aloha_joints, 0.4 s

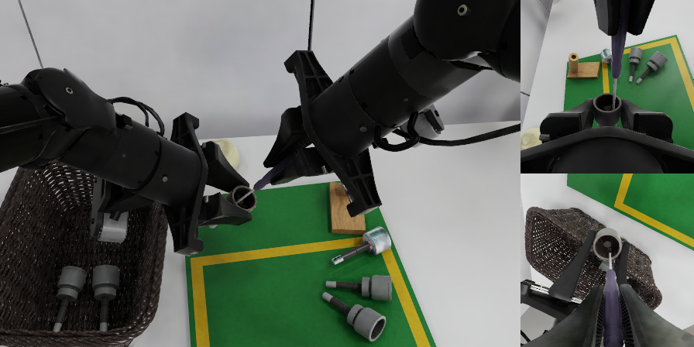R joints 25 93 -78 24 52 81, 348 -78 242, 29 50 -82, -86 -24 -46, 10. L joints -29 113 -85 -51 43 -76, 383 -34 163, 18 -67 -72, -96 5 -29, 30. Camera 5 -9 583, 70 -10 -71, -14 -99 0
[-0.512, 1.970, -1.486, -0.892, 0.758, -1.323, 0.30, 0.433, 1.622, -1.361, 0.412, 0.907, 1.420, 0.10]

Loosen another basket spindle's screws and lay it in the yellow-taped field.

[-0.516, 1.967, -1.484, -0.891, 0.754, -1.326, 0.00, 0.436, 1.638, -1.372, 0.404, 0.911, 1.427, 0.00]
